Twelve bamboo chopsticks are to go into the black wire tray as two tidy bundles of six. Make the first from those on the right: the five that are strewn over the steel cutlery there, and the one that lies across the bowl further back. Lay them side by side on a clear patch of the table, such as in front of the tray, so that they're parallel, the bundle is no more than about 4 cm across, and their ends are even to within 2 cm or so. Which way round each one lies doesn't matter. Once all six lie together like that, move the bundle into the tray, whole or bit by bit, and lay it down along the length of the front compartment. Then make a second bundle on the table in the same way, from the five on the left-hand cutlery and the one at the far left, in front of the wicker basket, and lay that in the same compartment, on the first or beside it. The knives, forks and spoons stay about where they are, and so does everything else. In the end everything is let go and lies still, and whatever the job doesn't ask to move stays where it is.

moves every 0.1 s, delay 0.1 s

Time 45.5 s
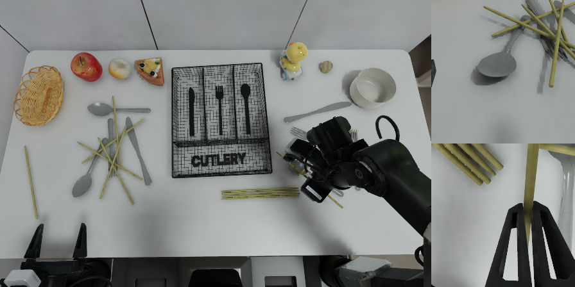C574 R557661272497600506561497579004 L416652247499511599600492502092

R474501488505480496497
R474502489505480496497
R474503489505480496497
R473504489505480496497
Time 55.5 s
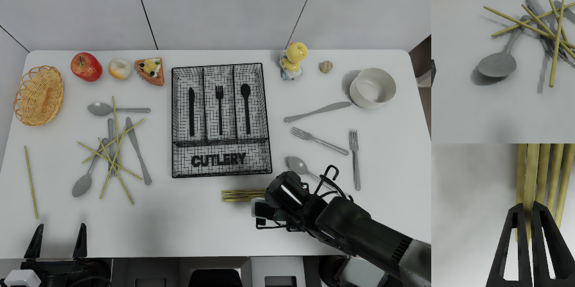C574 R546673260499597526496474597003 L416652247499511599600492502092

R499505499500499499514
R500503500500500499512
R496494501497500499540
R493486502495500500540
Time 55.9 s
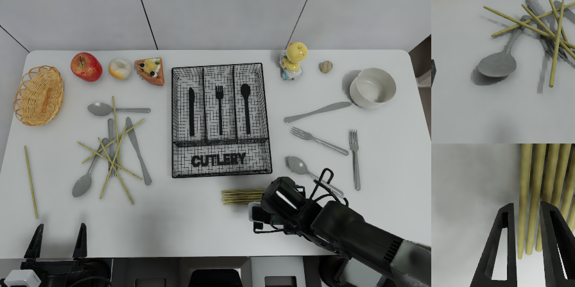C574 R546673260500597525496475597026 L416652247499511599600492502092

R485485506492500501528
R484490508490500500510
R485495508490500499500
R492500506494501498500
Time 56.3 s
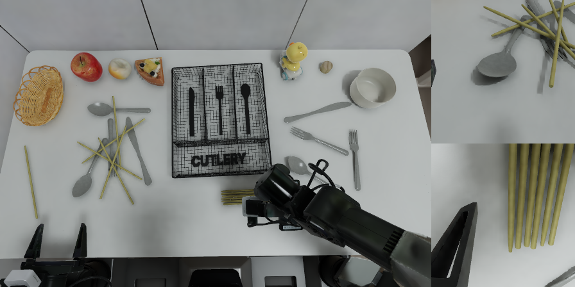C574 R540667261498599514496486599054 L416652247499511599600492502092

R493502505495500499500
R493502503494500499500
R492501505494500499500
R493502504494500499500
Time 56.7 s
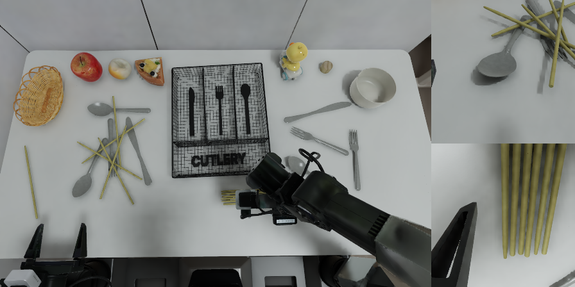C574 R537667263499600507496493600054 L416652247499511599600492502092

R493502504495500499500
R493502504495500499500
R493501504495500499500
R497502503
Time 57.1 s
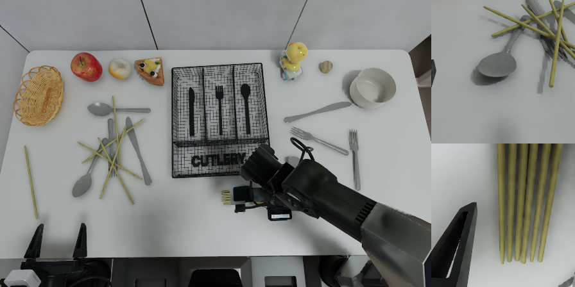C574 R534667264500600501496499600054 L416652247499511599600492502092

R499502501
hold
hold
hold
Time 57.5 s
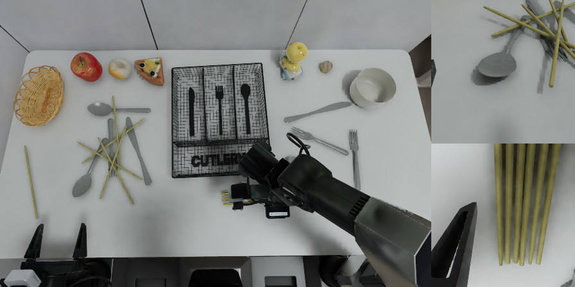C574 R534667264501600500496500600054 L416652247499511599600492502092

R500511500
R500519500
R501517499
R501514499
R501513500
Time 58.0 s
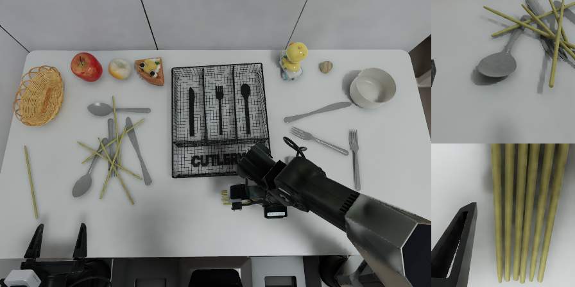C574 R534673264500600500496500600054 L416652247499511599600492502092

R501512499
R501510499
R501506500500500500495
R501504500500500500495
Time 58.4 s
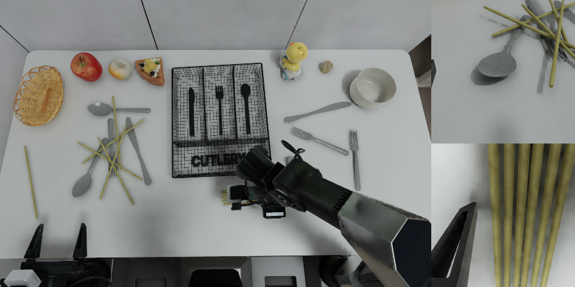C574 R534675264500600501496499600052 L416652247499511599600492502092

R501504499499500500490
R501504498499500500490
R501504497499500499490
R501504496498500499490
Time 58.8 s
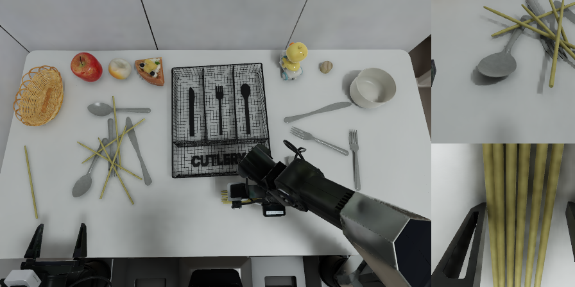C574 R534675265499600503497497600040 L416652247499511599600492502092

R501504495498499499490
R501504495497499499490
R501504495497500499490
R502504495497500498490
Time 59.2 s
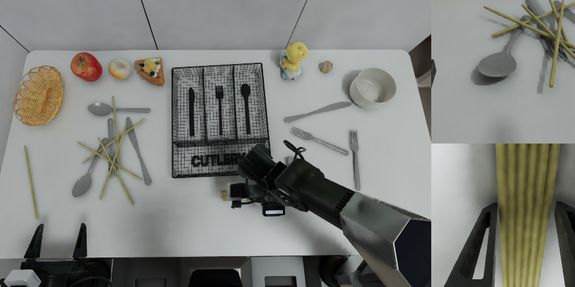C574 R533675266498600503496497600027 L416652247499511599600492502092

R502504495498500498490
R502504495498499498495
R502504496498500498495
R502500496498500499495
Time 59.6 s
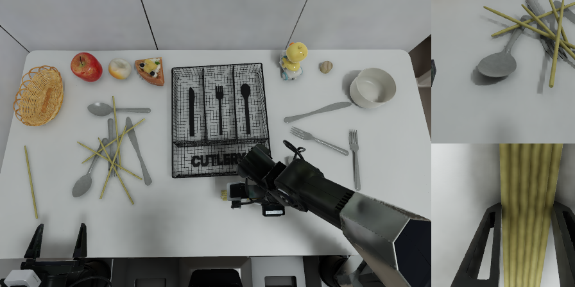C574 R533675265498600503496497600026 L416652247499511599600492502092

R502497495498500499505
R502495496
R501494500
R499491503
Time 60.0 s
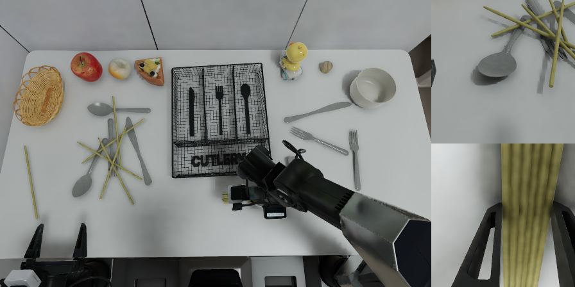C574 R535675263500600499496501600025 L416652247499511599600492502092

R499490504
R498492505502500501505
R497493505
R498495505503500501505
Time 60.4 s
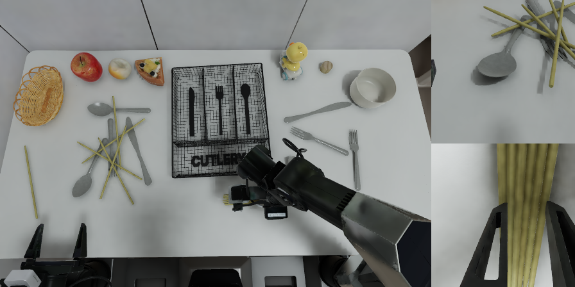C574 R535673263501600498496502600018 L416652247499511599600492502092

R498496504503500501505
R498496504
R498495504502500502505
R499496504
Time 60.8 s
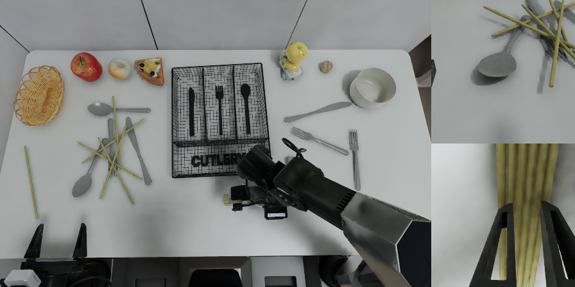C574 R535673263501600498496502600013 L416652247499511599600492502092

R499497503502501501505
R499498502
R500499501501500500505
hold
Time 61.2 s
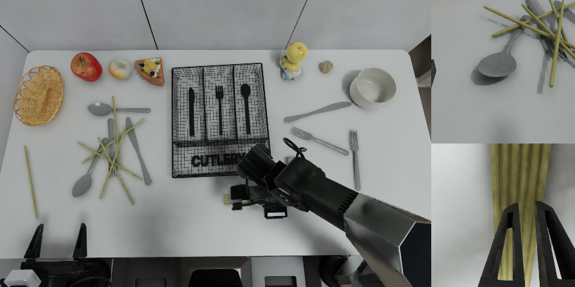C574 R534673264500600500496500600007 L416652247499511599600492502092

R500500500500500500505
hold
R500500500500500500505
hold
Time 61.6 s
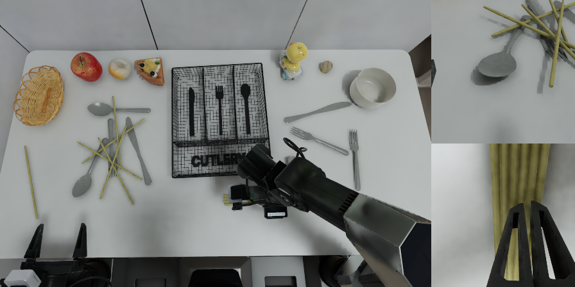C574 R534673264500600500496500600001 L416652247499511599600492502092

R500500500500500500505
hold
hold
R500496500500500500540
R500491500500500500540
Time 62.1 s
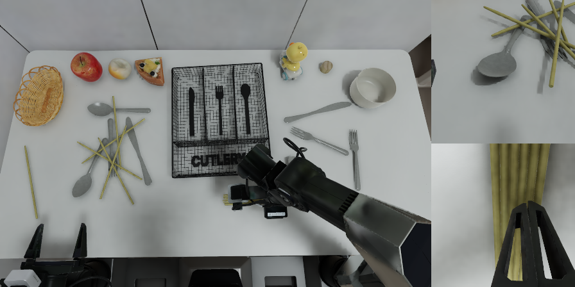C574 R534672264500600500496500600011 L416652247499511599600492502092

R500488500500500500535
R499488500500500500515
R499492500500500500505
R500497500
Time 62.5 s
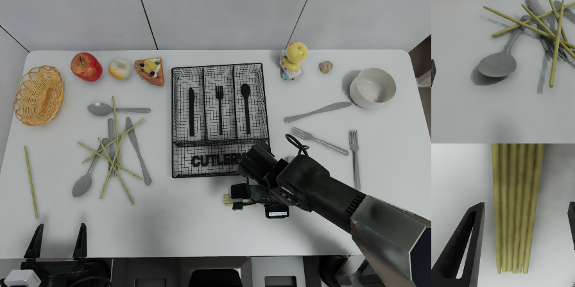C574 R534668264500600500496500600045 L416652247499511599600492502092

hold
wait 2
R500509497
R500517493
R501515493
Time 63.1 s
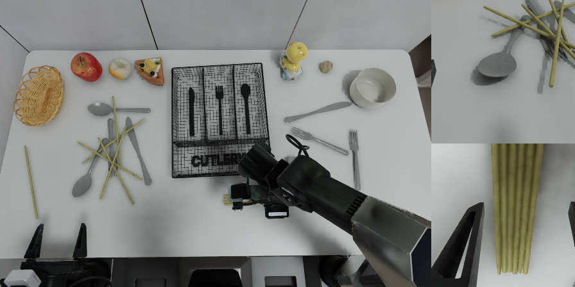C574 R534671263500600500496500600046 L416652247499511599600492502092

R501511496
R500511499
R500512499
R501511499
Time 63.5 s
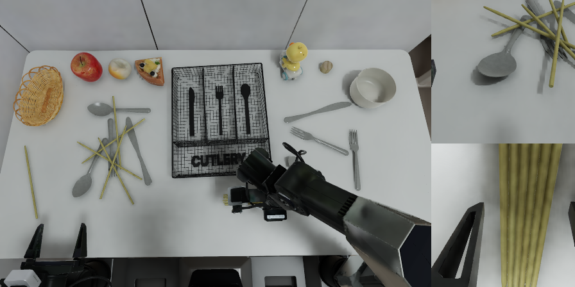C574 R534675262500600500496500600046 L416652247499511599600492502092

R500507499500500500495
R500504499499500500495
R501504499499500499490
R501504498498500499490
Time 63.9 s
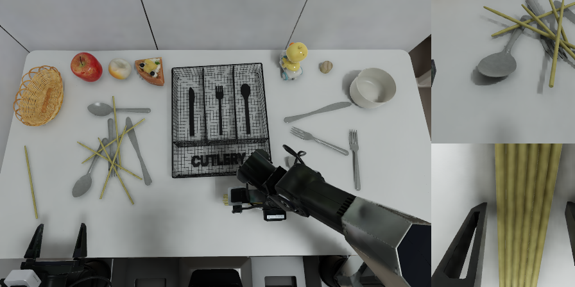C574 R534675263499600502496498600039 L416652247499511599600492502092

R500504498498500499490
R501504498498500499490
R501504498498500499490
R501504497498500499490
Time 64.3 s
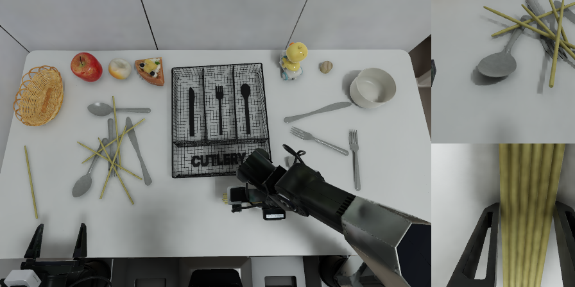C574 R534675264499600503496497600025 L416652247499511599600492502092

R502504496498500499490
R502504496498500499490
R502504495498500499491
R502504495498500498492
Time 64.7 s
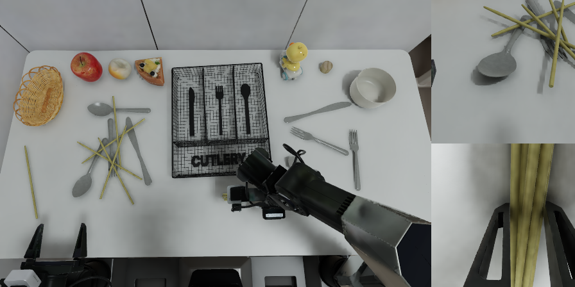C574 R534675264498600503496497600018 L416652247499511599600492502092

R502504495498500498495
R502504495497499498495
R502504495501499498505
R502504495506500499500
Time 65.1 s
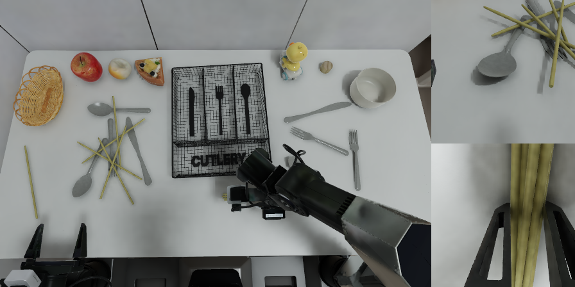C574 R534675264499600504497496600017 L416652247499511599600492502092

R502504495497499499500
R503503495484499499500
R503504498490500498500
R503506504503502497500
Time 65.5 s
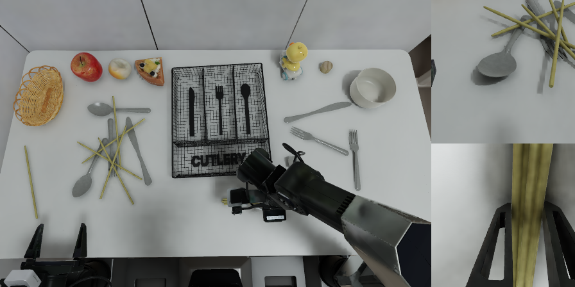C574 R533675261498600495495505600016 L416652247499511599600492502092

R503501503506501497500
R503497502503500498500
R503496502
R501494503
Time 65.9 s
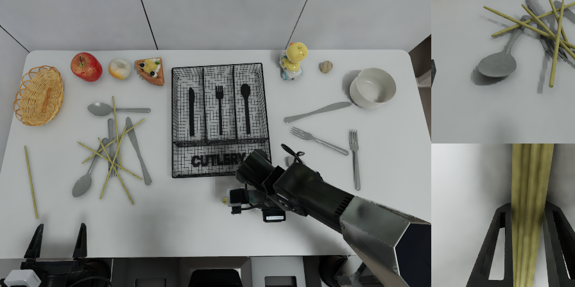C574 R534675261500600499495501600016 L416652247499511599600492502092

R501492503
R500491503502500500505
R499493504
R499494504
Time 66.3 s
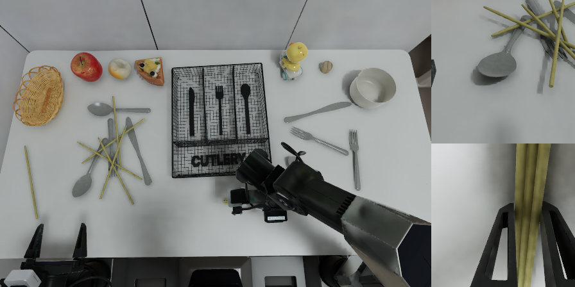C574 R534674261501600498495502600013 L416652247499511599600492502092

R499496503
R499496503502500501505
R499496503
R499496503502500501505
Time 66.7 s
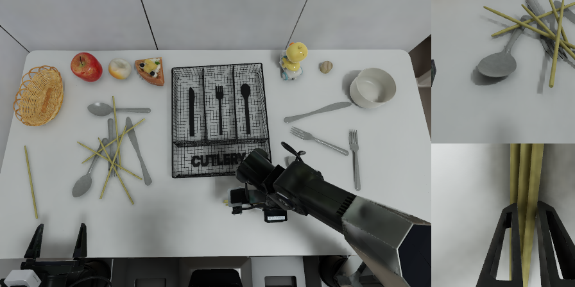C574 R534673261501600498495502600008 L416652247499511599600492502092

R499496503
R499497502501500501505
hold
R500499500500500500505
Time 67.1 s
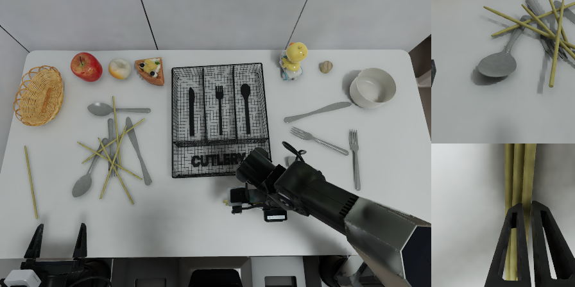C574 R534673262500600500495500600004 L416652247499511599600492502092

R500500500
hold
R500500500500500500514
R500500500500500500508
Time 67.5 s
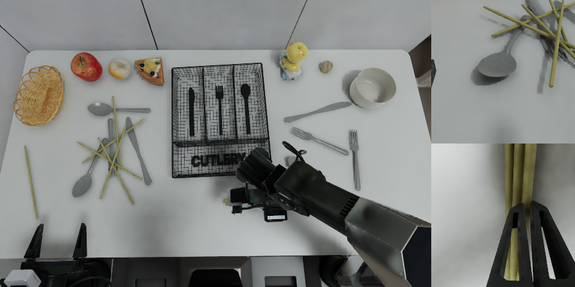C574 R534672262500600500495500600007 L416652247499511599600492502092

hold
hold
hold
hold
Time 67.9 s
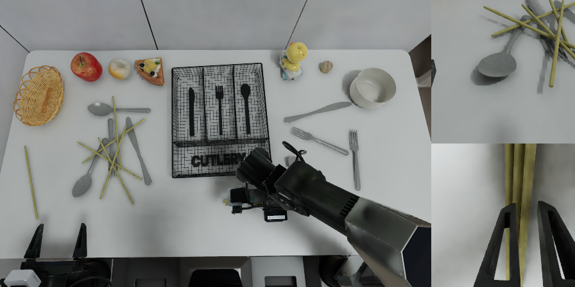C574 R534672262500600500495500600011 L416652247499511599600492502092

hold
R500496500500500500530
R500492500500500500530
R500489501501500500519
R500488501
